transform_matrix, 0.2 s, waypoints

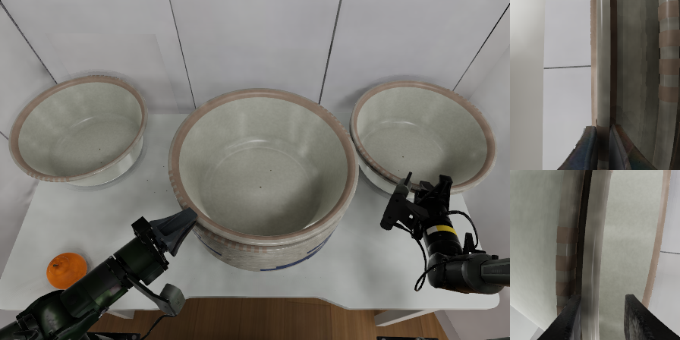R 342 -367 153, 89 -20 -40, 40 -8 91, 21. L 199 118 304, 74 -67 -10, -7 7 -100, 8. Camera -5 -2 804, 51 2 -86, 2 -100 -1
right matrix: 0.213 0.395 0.893 0.342 0.977 -0.082 -0.197 -0.367 -0.005 0.915 -0.404 0.153; gripper: 0.021
left matrix: -0.672 -0.067 0.737 0.199 -0.740 0.068 -0.669 0.118 -0.005 -0.995 -0.095 0.304; gripper: 0.008

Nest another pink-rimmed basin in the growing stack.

right matrix: 0.215 0.383 0.898 0.343 0.977 -0.080 -0.200 -0.367 -0.005 0.920 -0.391 0.154; gripper: 0.020
left matrix: -0.672 -0.088 0.735 0.199 -0.740 0.086 -0.667 0.118 -0.005 -0.992 -0.122 0.295; gripper: 0.000
